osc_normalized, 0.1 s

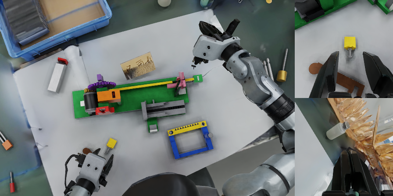R 407 -225 169, 90 23 -36, 43 -49 76, 0. L 168 127 36, 55 -51 -66, -68 -74 0, 36. Camera 155 4 824, 17 -5 -98, -30 -95 0

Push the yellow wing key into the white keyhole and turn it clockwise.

[0.000, 0.000, 0.000, 0.000, 0.000, 0.000, 1.00, 0.006, -0.003, -0.006, -0.008, -0.006, -0.002, 0.11]
